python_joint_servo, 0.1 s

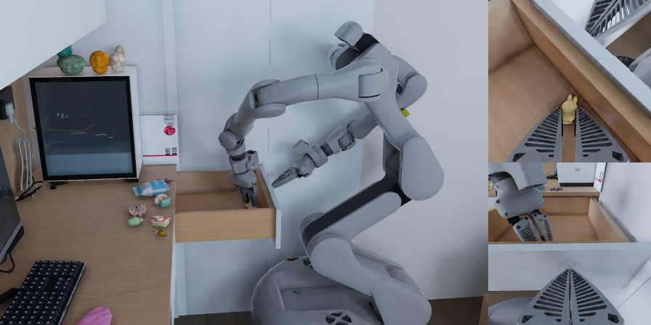R joints -132 2 3 -138 1 -1 3, 221 -243 -54, 82 0 -57, -1 -100 -1, 0. L joints -35 1 122 -81 -42 19 -42, 329 -172 -98, -23 -27 -93, -76 65 0, 22. Camera 561 1720 768, -10 -93 -34, -99 11 0
right.servo_j([-2.304, 0.039, 0.048, -2.408, 0.014, -0.013, 0.060])
right.gripper.move(0.000)
left.servo_j([-0.614, 0.010, 2.135, -1.411, -0.734, 0.332, -0.734])
left.gripper.move(0.022)

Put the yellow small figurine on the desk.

left.servo_j([-0.630, 0.020, 2.130, -1.441, -0.740, 0.347, -0.729])
left.gripper.move(0.000)
